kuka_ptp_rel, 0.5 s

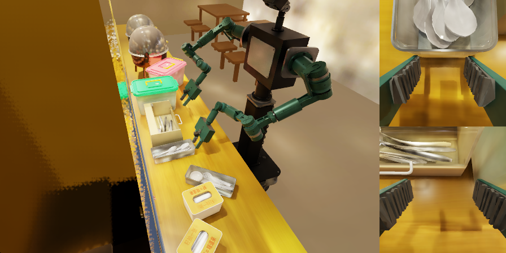R joints -47 60 17 -112 12 94 87, 438 -257 142, 61 -2 -79, -1 -100 1, 71. L joints 32 88 8 -69 -32 75 -99, 463 113 47, 47 4 -88, 3 -100 -3, 53. Camera 802 1058 1012, -23 -74 -63, -95 30 0

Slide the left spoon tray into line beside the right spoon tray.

R: GRIP(71.9)
L: PTP_REL {A1 -0.67, A2 -1.31, A3 -1.45, A4 -6.93, A5 0.28, A6 5.58, A7 -1.62}
L: GRIP(52.3)
